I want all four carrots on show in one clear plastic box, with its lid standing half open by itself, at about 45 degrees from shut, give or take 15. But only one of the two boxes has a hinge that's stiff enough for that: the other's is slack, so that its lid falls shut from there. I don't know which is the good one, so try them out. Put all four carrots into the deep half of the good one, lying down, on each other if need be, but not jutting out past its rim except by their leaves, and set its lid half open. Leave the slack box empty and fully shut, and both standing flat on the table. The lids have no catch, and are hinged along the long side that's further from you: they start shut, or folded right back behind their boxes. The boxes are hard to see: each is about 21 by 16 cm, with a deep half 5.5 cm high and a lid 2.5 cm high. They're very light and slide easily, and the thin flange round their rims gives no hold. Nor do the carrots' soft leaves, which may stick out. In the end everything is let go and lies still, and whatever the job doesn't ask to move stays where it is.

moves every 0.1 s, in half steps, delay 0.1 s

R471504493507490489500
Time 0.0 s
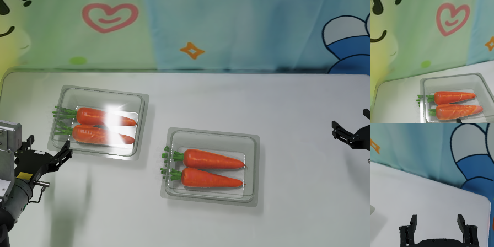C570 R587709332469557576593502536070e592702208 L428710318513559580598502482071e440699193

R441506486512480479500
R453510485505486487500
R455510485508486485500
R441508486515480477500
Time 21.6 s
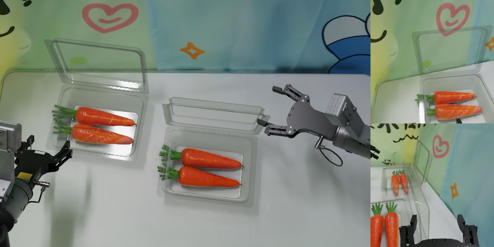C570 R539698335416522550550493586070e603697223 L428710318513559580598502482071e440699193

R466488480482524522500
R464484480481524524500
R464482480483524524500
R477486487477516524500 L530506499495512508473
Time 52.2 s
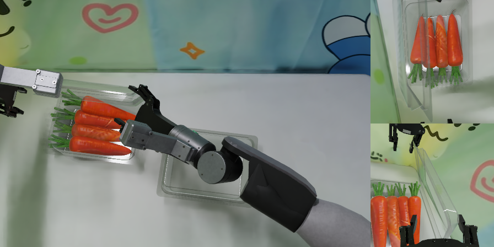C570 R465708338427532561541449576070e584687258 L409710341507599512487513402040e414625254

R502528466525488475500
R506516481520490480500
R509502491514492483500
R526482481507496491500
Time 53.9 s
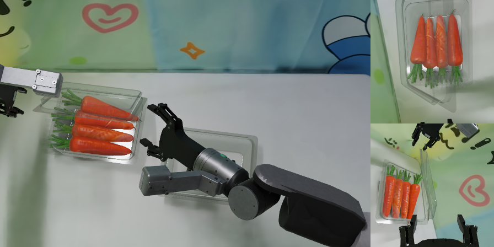C570 R479696323429534561524430567070e602682256 L409710341507599512487513402040e414625254

hold
hold
hold
hold
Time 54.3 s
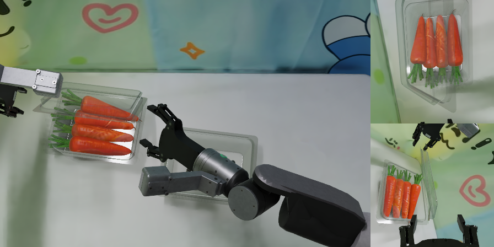C570 R479696323429534561524430567070e602682256 L409710341507599512487513402040e414625254

hold
hold
hold
hold
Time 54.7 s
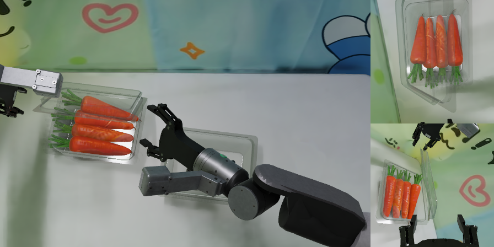C570 R479696323429534561524430567070e602682256 L409710341507599512487513402040e414625254

hold
hold
hold
hold
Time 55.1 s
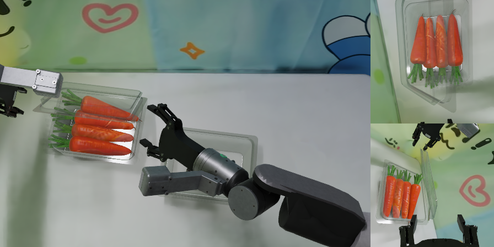C570 R479696323429534561524430567070e602682256 L409710341507599512487513402040e414625254

done
